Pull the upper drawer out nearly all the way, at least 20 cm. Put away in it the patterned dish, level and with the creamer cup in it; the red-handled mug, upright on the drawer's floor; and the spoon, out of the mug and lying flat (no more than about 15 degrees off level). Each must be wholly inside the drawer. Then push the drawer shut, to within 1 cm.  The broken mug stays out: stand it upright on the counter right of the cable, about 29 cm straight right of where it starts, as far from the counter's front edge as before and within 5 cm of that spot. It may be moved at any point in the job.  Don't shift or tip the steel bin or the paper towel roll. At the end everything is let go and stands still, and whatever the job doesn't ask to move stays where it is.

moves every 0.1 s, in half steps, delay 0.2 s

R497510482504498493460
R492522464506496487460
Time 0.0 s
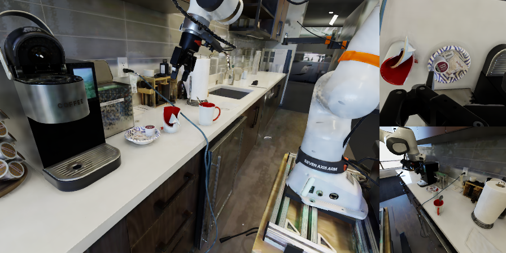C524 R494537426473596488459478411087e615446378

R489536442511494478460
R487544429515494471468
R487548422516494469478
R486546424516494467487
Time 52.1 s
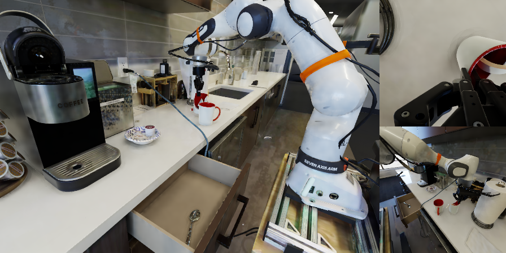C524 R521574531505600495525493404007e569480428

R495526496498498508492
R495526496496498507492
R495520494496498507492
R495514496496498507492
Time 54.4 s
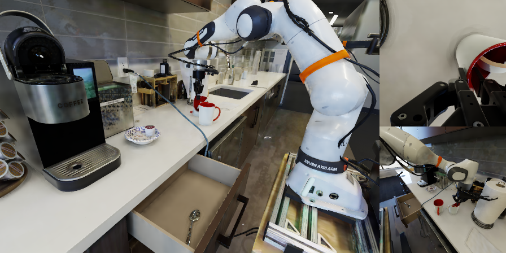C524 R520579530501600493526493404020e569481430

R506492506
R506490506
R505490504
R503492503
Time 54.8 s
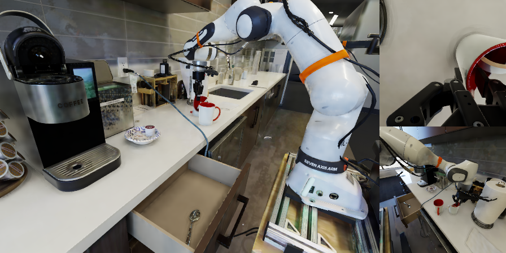C524 R520580530501600493526493404025e569482430

R502492501
R500494500
R501474498
R501454496
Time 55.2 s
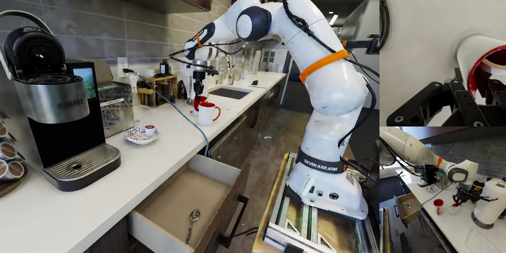C524 R520580531501600493526493404025e569482430

R507432483
R512418468499498497500
R522436442499496497518
R530460417499494497518
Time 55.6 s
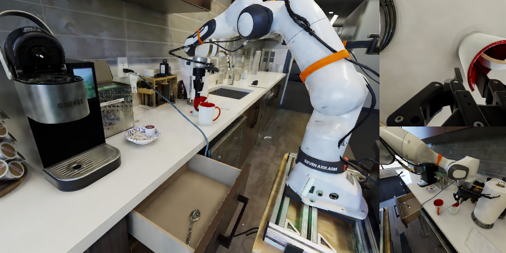C524 R519574532500600495527495404025e570479429

R537486396499494497515
R539500389501494498506
R540504387504492499500
R542504385504492501500
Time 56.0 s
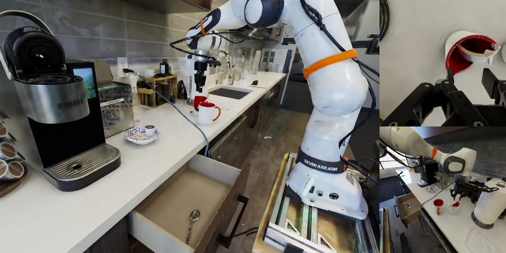C524 R521567524501600495529495404043e573471422

R542502385504492501500
R544500386506494502500
R543500390506494502500
R541498389506494502500
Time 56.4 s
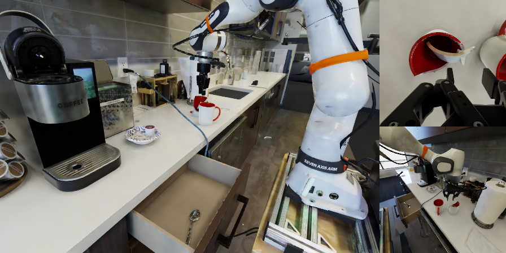C524 R525567510501600497533496406043e579462413

R540500391505494504500
R539502397507494504500
R531502420507496504500
R526504429508494502500
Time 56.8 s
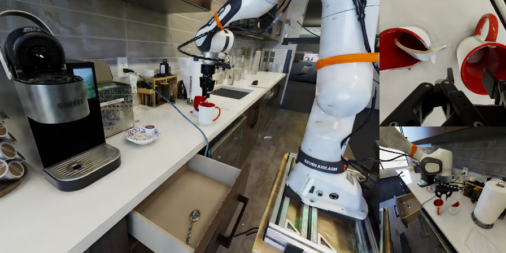C524 R530567497500600498537498407043e587454404

R522506438508494502500
R519506445506494502500
R516506450506496502500
R511502464506498502500
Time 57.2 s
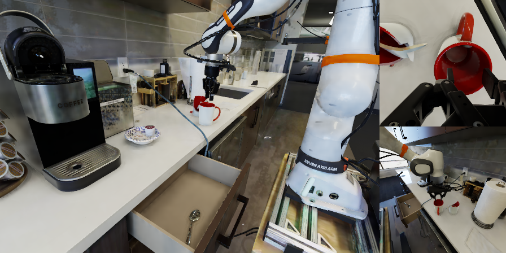C524 R533568488499600501540501408043e594451398

R510502469506498502500
R508502473
R508502473506498502500
R508502475
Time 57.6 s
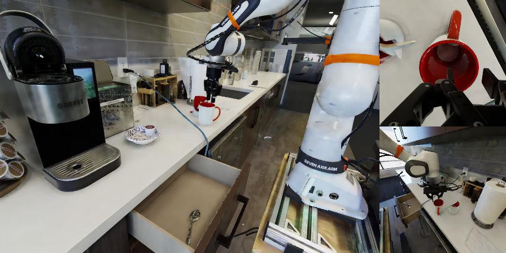C524 R535569483499600502542502409043e598449395

R508502473506498502500
R508500475
R506500481
R504498487
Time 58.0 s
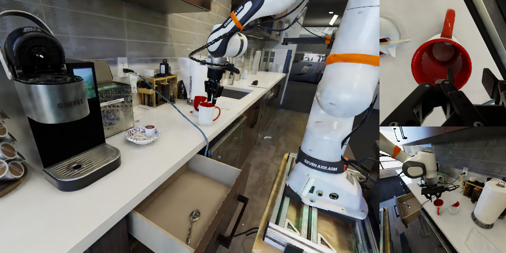C524 R535570480498600503544504410043e600449394

R502498492
R502498494
R501498496
R501498496
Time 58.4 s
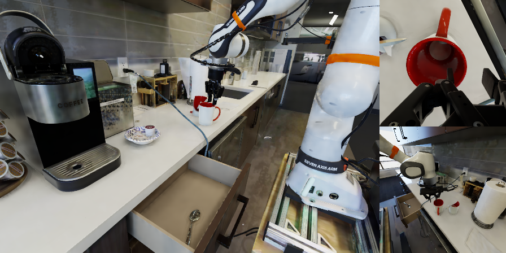C524 R536570479498600504544504410043e602448393

R501498496
hold
hold
hold
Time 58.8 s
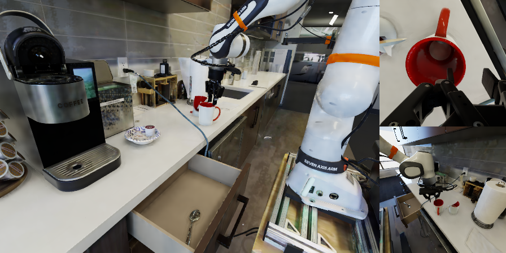C524 R536570478498600505544505410043e602448392

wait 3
R499514504
R496528505
R496544507
R493556508
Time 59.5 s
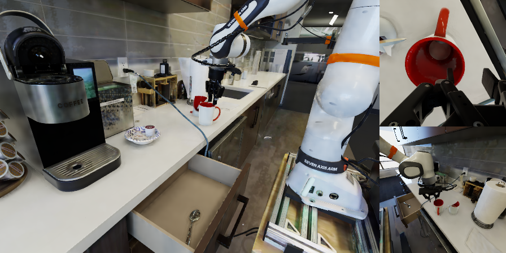C524 R536570478497600505543506410043e602448392

R493556508
R491552508
R491546508
R492542506
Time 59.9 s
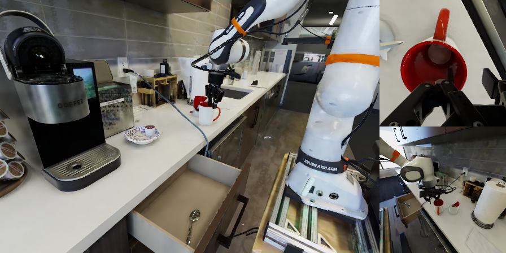C524 R536576478498600506543506410043e600449394

R494530505
R494522505
R494512505497498501460
R492508504497498503460
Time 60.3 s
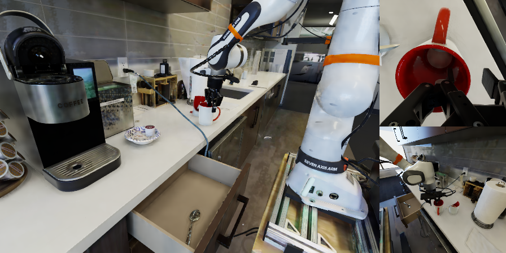C524 R536580479499600506543506410043e597450396

R493508502497498503460
R493508502497498503469
R494508505497498501478
R499506504498498499487
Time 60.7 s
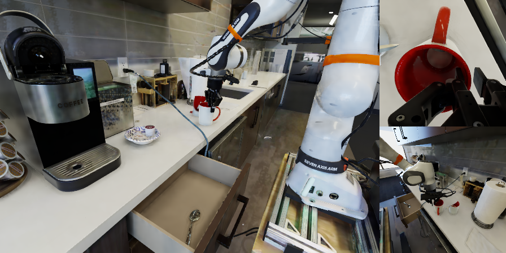C524 R536581479498600506543506410017e596450396

R499506504498498499489
R499506504499500497489
R501506504499500497489
R501506504
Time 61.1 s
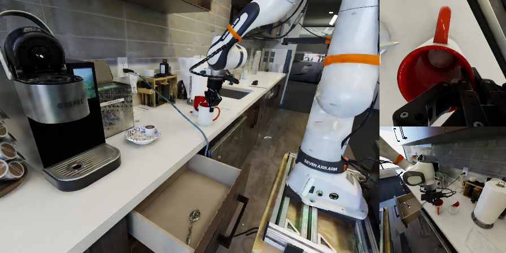C524 R535581479497600505544506410010e596450396

R501506503
R502506501
R503506499
R503492497
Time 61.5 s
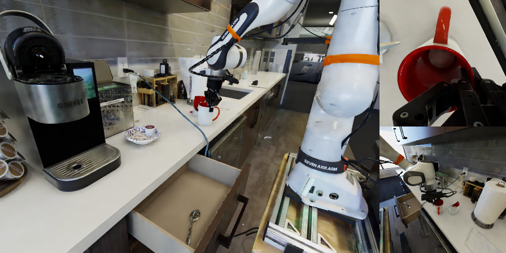C524 R535581479497600505544506410010e596450397

R505478497
R505456497
R505432497
R505416497
R504402499
R505414497
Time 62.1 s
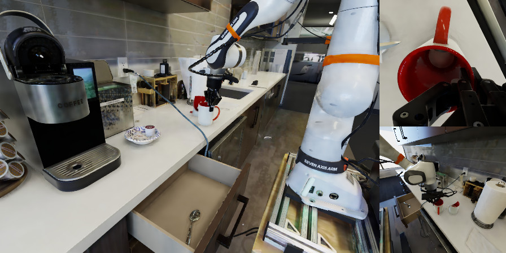C524 R535580479498600504544504410010e596450396

R508432496
R510452495
R512462495
R511466497
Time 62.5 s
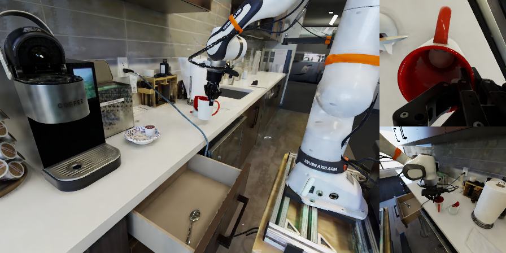C524 R534572479497600503545504411010e599449394

R509468497
R505474497
R503486497
R503496499
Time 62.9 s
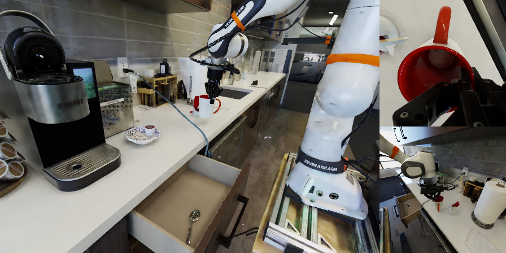C524 R535569479498600504544505410010e601448393

R503506499
R503510499
R500510500
R499506502
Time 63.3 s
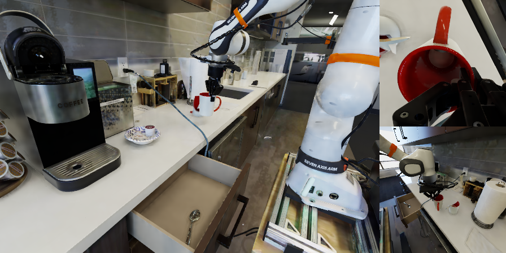C524 R535567479498600505544505410010e603448392

R499504504
R496504505
R496502505
R496502505
R496502505
R496502505
R496502505
R496500505
R496500505
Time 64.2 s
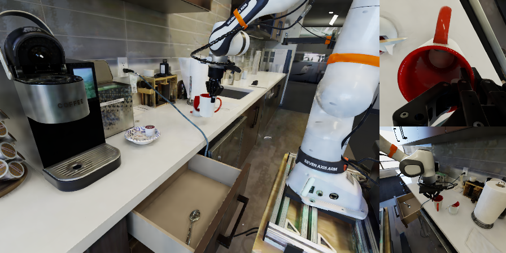C524 R536568478498600504544505410010e603448392

hold
hold
hold
hold
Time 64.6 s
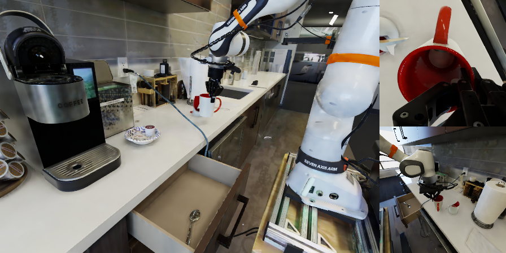C524 R535568479498600505544505410010e603448392

R500498479
R503496457
R506494428
R513492406
R518488390499504502490
R521484385
R522484381
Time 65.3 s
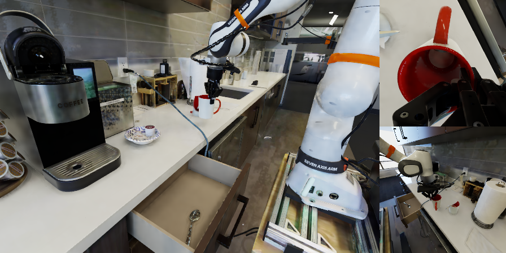C524 R534569472499600505544505410010e605447390

R522484381
R522486381
R522488381499504502490
R524490382
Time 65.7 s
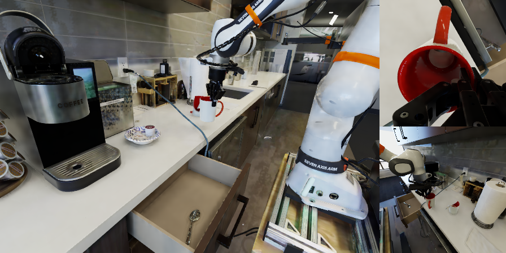C524 R535567458499600505543505410010e613446383

R524492382
R526492382499504502490
R528494383
R526496384500506500490
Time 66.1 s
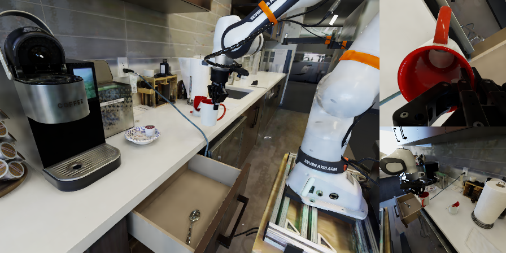C524 R535567444498600505542506409010e621447376

R521500385498506499490
R514508387498506499490
R508514387496506501490
R501522389496506501490
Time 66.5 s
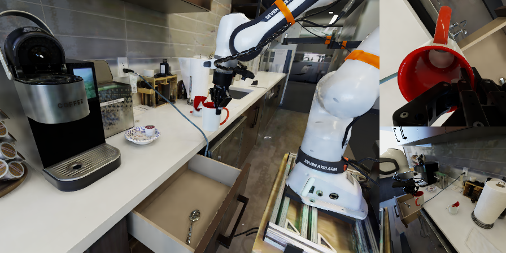C524 R536567430498600507540507409010e628448370

R494526393496506501490
R485530399495504503490
R480534404497504503490
R474540408497504503490
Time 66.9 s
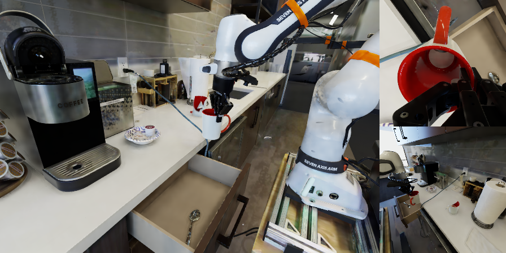C524 R535571416499600506538506408010e631449368

R471546411497506503490
R469550413496506501490
R466552414496506501490
R466552416496504501490
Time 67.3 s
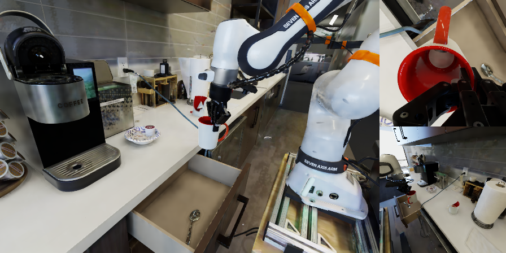C524 R530575404498600507537507408010e629449369

R464552415494504500490
R463550417494504498490
R461548417494506498490
R459548416496506499490
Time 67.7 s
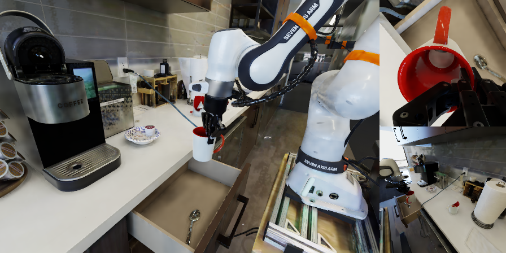C524 R525582392497600507537508407010e620447371

R459550416496506499490
R460550419497504497490
R462550421
R461550423497504497490
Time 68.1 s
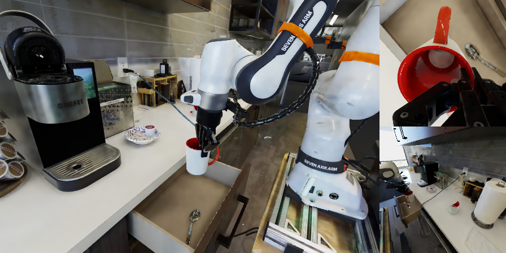C524 R519589381497600506535507407010e609446372

R461550425
R461552425
R460552427
R460552427499506497490
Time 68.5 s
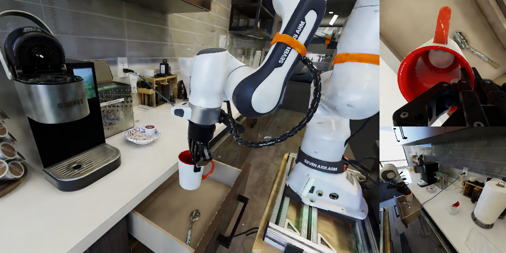C524 R514595369497600505535506406010e597448375

R461554429499506497490
R463554430
R465554432
R469556438
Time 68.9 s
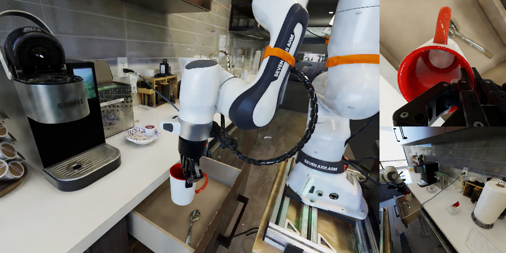C524 R507602358497600505533506406010e584451378

R471558447
R473564458
R477566468
R483556480
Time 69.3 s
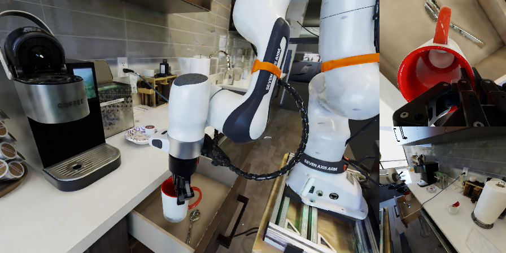C524 R502609349497600504533505406010e572456379

R487550488
R490542493
R493536496
R497532497
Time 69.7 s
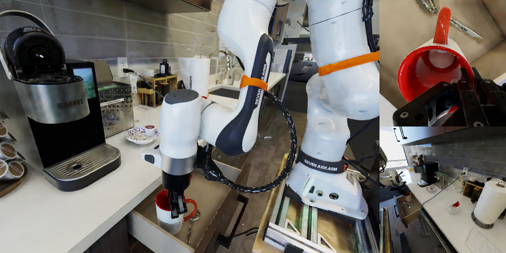C524 R499617345498600503532504405010e563462379

R503528499
R504524501
R507522504
R507522504
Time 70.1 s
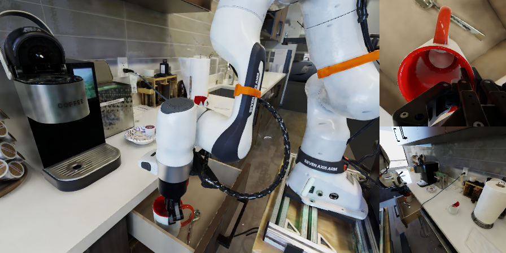C524 R497621343498600503532503405010e559465379

R508522507
R509518505
R509512505
R509506505
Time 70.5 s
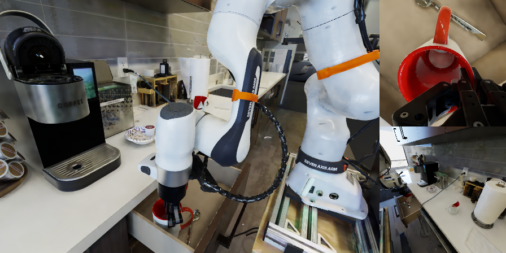C524 R497623343498600503532503405010e557467378

R510504507
R510504507
R510504507
R510504507
